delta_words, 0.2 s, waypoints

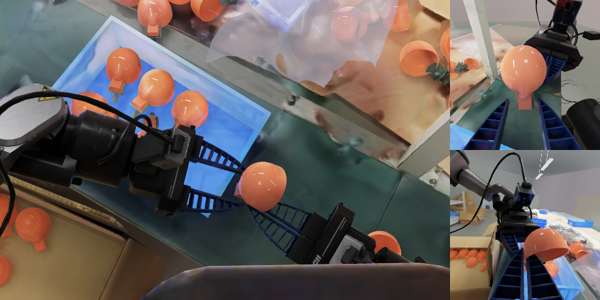R 42 719 141, -85 -8 52, 52 -12 84, 3. L 16 749 175, 94 25 -22, -21 -8 -97, 41. Camera 930, 0 96 29, 100 0 0

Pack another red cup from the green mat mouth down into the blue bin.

R right 0 close 3 L right 7 down 1 near 4 tipaway 0 close 4
